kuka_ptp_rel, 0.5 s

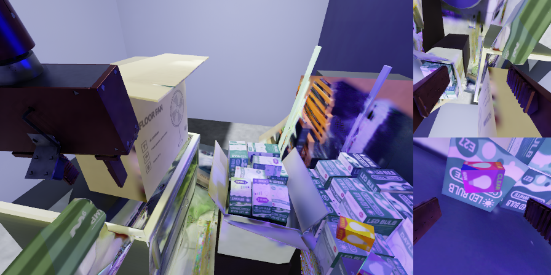R joints -103 -95 65 -112 -1 -39 59, 459 -669 352, 5 -29 -96, 98 20 -1, 91. L joints 87 -80 -121 -95 20 -70 -30, 355 161 589, 26 -2 -97, 7 100 0, 68. Base. Camera 135 -1 781, 86 0 -51, 0 -100 0

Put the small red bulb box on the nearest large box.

R: PTP_REL {A1 0.75, A2 -0.17, A3 -0.10, A4 0.27, A5 -0.06, A6 -0.54, A7 -0.14}
R: GRIP(91.6)
L: GRIP(68.2)
